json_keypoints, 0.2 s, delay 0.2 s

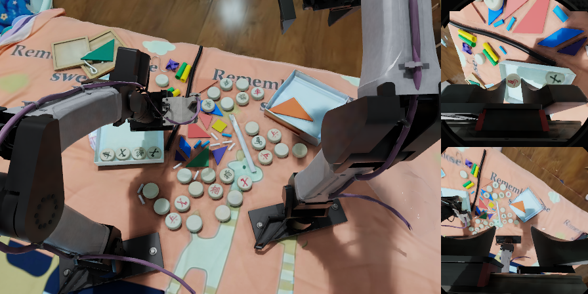R 276 -253 319, 45 -2 -89, -2 -100 1, 87. L 318 75 55, 34 -32 -89, -89 19 -41, 36. Camera -123 4 716, 43 -11 -90, -24 -97 0
{"right": {"points": [221.4, -251.4, 426.1, 276.8, -199.8, 318.8, 275.1, -306.7, 319.7]}, "left": {"points": [277.8, 112.9, 161.1, 293.5, 80.3, 43.4, 343.2, 69.6, 66.2]}}

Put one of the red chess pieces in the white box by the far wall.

{"right": {"points": [221.3, -251.4, 426.2, 276.8, -199.7, 318.9, 275.1, -306.7, 319.8]}, "left": {"points": [284.8, 113.0, 167.4, 318.1, 74.0, 58.4, 335.8, 70.4, 66.9]}}
